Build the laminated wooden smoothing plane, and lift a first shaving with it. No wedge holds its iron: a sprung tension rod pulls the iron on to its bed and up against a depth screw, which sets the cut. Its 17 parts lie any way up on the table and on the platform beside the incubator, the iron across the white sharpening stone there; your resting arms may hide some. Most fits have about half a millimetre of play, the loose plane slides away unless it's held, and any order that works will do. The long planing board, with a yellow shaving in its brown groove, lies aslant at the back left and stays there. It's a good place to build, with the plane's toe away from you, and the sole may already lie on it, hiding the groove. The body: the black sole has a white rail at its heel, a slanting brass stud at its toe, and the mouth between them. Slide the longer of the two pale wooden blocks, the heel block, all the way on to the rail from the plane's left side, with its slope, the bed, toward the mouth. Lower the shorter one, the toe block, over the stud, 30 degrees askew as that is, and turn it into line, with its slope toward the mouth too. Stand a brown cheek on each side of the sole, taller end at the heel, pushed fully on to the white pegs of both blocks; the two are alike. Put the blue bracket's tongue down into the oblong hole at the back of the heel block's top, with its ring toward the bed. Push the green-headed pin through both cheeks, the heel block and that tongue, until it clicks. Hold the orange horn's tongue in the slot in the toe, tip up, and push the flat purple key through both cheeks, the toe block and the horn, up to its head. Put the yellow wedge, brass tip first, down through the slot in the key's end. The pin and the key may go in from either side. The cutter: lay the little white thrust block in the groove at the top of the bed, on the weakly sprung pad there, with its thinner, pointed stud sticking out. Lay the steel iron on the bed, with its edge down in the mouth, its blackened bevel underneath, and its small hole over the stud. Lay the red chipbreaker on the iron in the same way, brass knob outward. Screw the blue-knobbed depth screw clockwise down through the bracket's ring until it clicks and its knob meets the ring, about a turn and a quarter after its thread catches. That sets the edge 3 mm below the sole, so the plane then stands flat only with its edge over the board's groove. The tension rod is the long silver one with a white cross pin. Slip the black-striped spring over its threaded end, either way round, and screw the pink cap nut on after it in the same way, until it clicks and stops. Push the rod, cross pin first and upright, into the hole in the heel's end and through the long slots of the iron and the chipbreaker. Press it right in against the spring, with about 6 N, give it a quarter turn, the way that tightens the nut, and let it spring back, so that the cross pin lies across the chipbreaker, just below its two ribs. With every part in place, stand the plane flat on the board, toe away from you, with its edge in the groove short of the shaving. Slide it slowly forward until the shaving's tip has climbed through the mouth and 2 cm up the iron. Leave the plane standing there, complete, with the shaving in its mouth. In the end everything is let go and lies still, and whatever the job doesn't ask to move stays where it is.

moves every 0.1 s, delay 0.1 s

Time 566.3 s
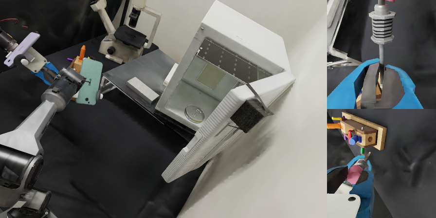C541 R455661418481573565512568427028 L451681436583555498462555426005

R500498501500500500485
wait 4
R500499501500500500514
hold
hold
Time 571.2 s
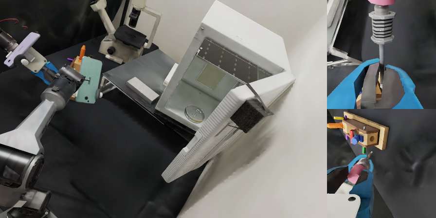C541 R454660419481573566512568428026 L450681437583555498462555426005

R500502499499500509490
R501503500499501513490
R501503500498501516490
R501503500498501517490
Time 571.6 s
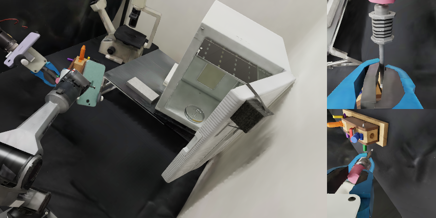C541 R454660419473570566502569428026 L450681436583555498462555426005

R501503501498503518490
R500503501498505518490
R500503501497509518490
R500503501496513517490
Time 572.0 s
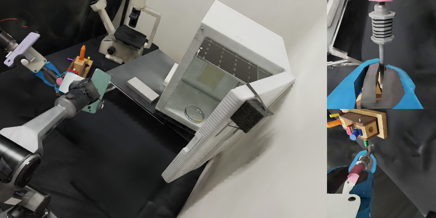C541 R455660419463565567485567427026 L450681437583555498462555426005

R500503500495516517490
R500502500494518518490
R501501500494518518490
R501501500494518517490
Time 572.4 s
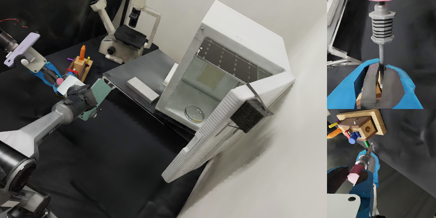C541 R455661419464562570459557429026 L450681437583555498462555426005

R500502500495518517490
R501501501495519517490
R501502501495518516490
R501502500494518516490
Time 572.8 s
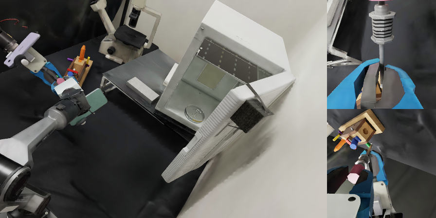C541 R455661419468559574435543438026 L450681437583555498462555426005

R500502500494518516490
R500502500494518516490
R501502500495517515490
R501502500495517515490
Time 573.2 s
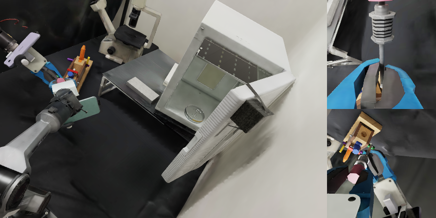C541 R455661419473558576417526451026 L450681437583555498462555426005

R500502500495516514490
R500502500495515514490
R500501500496514513490
R500501500496514512490
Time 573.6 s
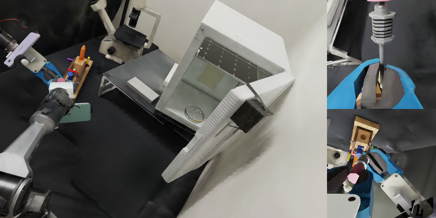C541 R455661419477558578406509466026 L450681437583555498462555426005

R500502500496513512490
R499501500496513511490
R499502500496513511490
R499501500496513511490
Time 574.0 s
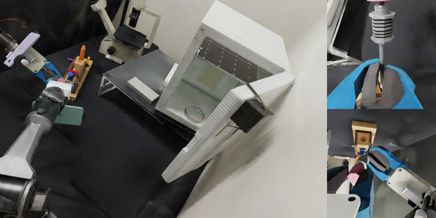C541 R455661419482559579402495481026 L450681437583556498462555426005

R499501500495513512490
R499501500495513512490
R499501501495514512490
R499502501495515513490
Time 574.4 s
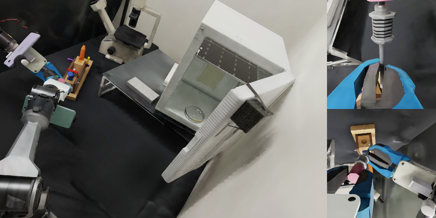C541 R455661419486560579402479498026 L450681437583556498461555426005

R499501501494515514490
R499501501494516514490
R499501501494517514490
R499501502494517515490
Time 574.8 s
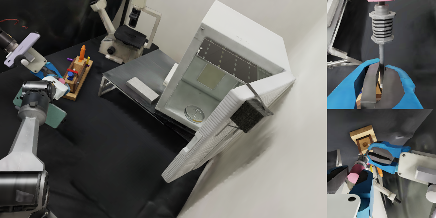C541 R454661419490562578408464517026 L450681437583556498461555426005

R500502502494518515490
R500501502494517515490
R499501502494517515490
R499501502494517515490
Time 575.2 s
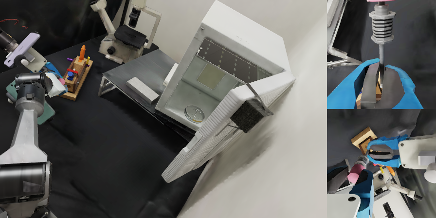C541 R454661419494565575423449538026 L450681437583556498461555426005

R499501502494517514490
R500501502494518514490
R500501502494518515490
R500501502495518515490
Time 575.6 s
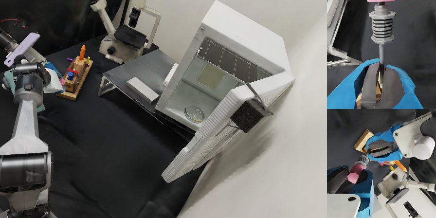C541 R454661419497569572443440555026 L450681437583555498461555426005

R500501502495517515490
R499501501494517515490
R499501501494518515490
R499501502494518516490
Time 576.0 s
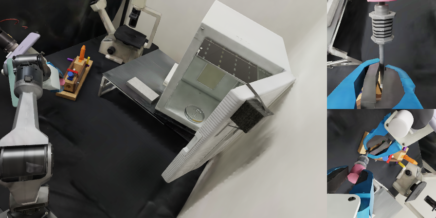C541 R454661419499573569465435568026 L450681437583555498462555426005

R499501502494518517490
R499501501494518517490
R499501501494518516490
R499501501494518516490
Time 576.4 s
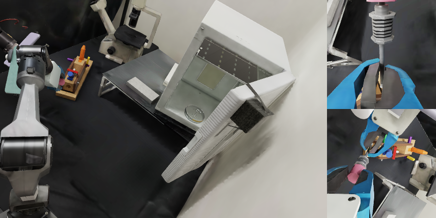C541 R454661419499576565492436576026 L450681437583555498462555426005

R499501502494518516490
R499501502494518517490
R499501501494518517490
R499501502494518517490
